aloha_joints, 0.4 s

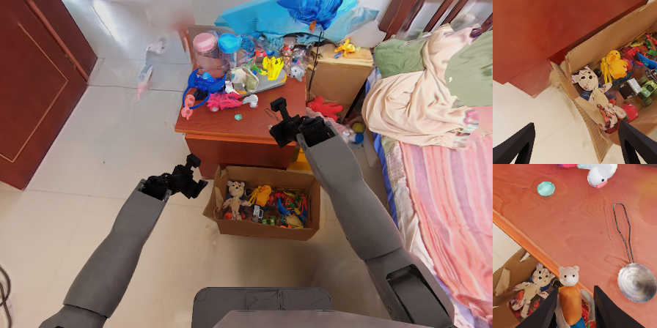R joints -14 -11 23 88 0 -51 20, 656 -40 567, 57 39 -72, 57 -82 1, 29. L joints -3 29 -16 -86 4 28 31, 540 236 429, 51 -43 -74, -64 -77 0, 71. Torso joints -520. Base. Camera 161 60 1244, 47 0 -88, 0 -100 0
[-0.051, 0.509, -0.274, -1.499, 0.073, 0.494, 0.541, 0.79, -0.240, -0.193, 0.396, 1.534, 0.001, -0.894, 0.355, 0.33, -0.520, 0.000, 0.000, 0.000]

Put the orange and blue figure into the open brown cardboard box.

[-0.051, 0.509, -0.274, -1.499, 0.073, 0.494, 0.541, 0.79, -0.124, -0.207, 0.383, 1.635, 0.001, -0.882, 0.327, 0.00, -0.520, 0.000, 0.000, 0.000]
